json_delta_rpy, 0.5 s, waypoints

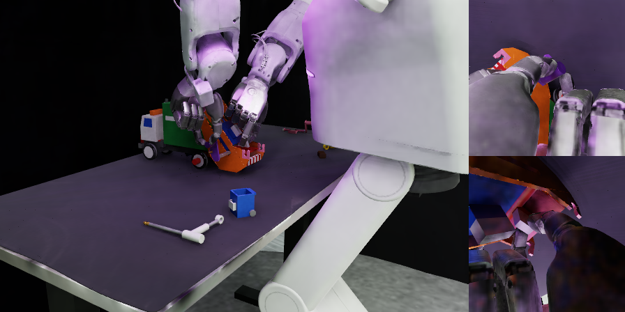R 356 3 78, 21 1 -98, -3 -100 -1, 7, tips -35 -87 194, -32 -100 192, -18 -75 99, 1 -78 91, 19 -87 80. L 379 132 102, -24 -7 -97, 97 3 -24, 12, tips -39 85 193, -39 105 193, -17 75 101, 3 76 93, 21 82 84. Camera -227 922 338, 54 -80 -26, -83 -56 0

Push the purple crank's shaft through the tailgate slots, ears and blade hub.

{"right": {"position": {"x": 0.1, "y": -0.2, "z": -0.1}, "grip": 0.00, "thumb": {"thumb_x": 0.0, "thumb_y": 0.2, "thumb_z": 0.1}, "index": {"index_x": 0.2, "index_y": 0.5, "index_z": -0.3}}, "left": {"position": {"x": -3.0, "y": 0.6, "z": 1.0}, "rotation": {"roll": 0.2, "pitch": -1.0, "yaw": 0.0}, "grip": 0.00, "thumb": {"thumb_x": 0.0, "thumb_y": -0.1, "thumb_z": 0.0}, "index": {"index_x": 0.0, "index_y": 0.1, "index_z": 0.0}}}
